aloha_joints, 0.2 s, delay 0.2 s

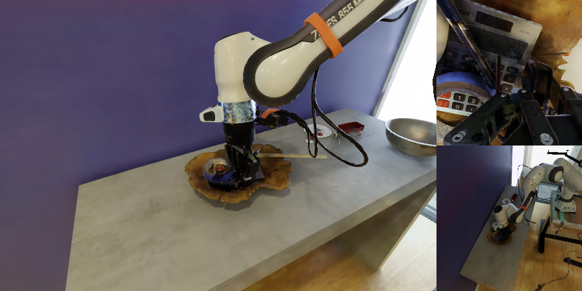R joints 29 53 17 -81 -7 126 -40, 488 487 55, -19 2 -98, -98 7 19, 25. Camera 146 739 442, 74 -39 -54, -49 -87 -4
[0.510, 0.917, 0.297, -1.419, -0.131, 2.194, -0.703, 0.28]

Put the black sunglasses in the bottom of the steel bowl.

[0.502, 0.852, 0.305, -1.455, -0.119, 2.168, -0.701, 0.00]
